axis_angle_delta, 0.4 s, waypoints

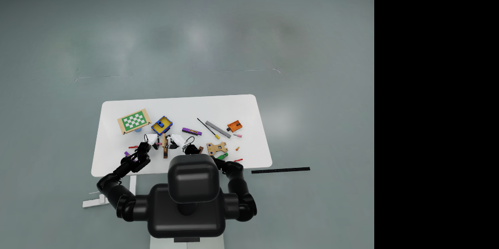R 423 137 80, 0 97 -25, 100 0 0, 42, tips -45 116 186, -46 178 203, -49 123 148, -68 130 138, -88 137 128. L 446 187 15, 3 -52 -86, 100 4 1, 12, tips 36 116 189, 39 167 199, 43 125 148, 65 130 140, 85 134 133. Camera -90 -7 1309, 47 0 -88, -1 -100 0

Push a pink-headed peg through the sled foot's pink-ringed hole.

right position: 0.0 0.0 0.0; gripper: 0.0
left position: 0.0 -1.1 0.0; rotation: 0.08 0.19 -0.98 0.4; gripper: 0.4; thumb: 0.0 -0.1 0.0; index: 0.0 0.0 0.0
